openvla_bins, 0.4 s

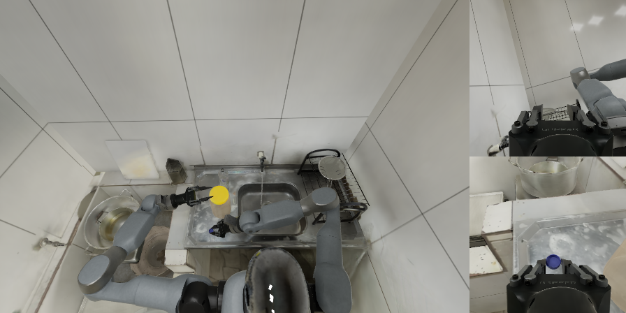R -131 418 1124, -68 36 63, 17 -77 62, 26. L -116 171 959, 97 -24 -7, 19 90 -40, 43. Camera 1184, -2 -63 -77

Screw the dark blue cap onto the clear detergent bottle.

139 112 117 109 127 146 39 130 127 127 123 129 129 104
